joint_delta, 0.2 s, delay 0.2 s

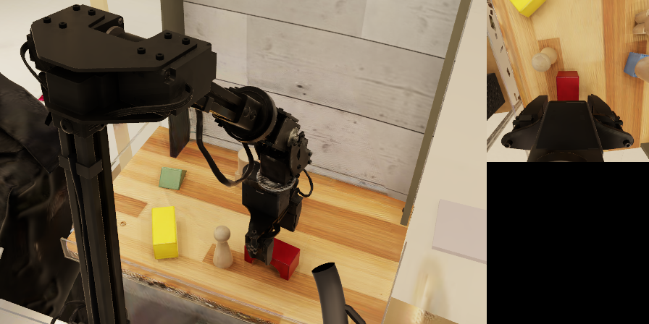R joints -9 8 38 3 44 -93, 256 -54 50, 0 0 -100, 98 -18 0, 49. Camera -179 -181 599, 68 26 -69, 35 -94 0

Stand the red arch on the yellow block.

R501540511501453491501
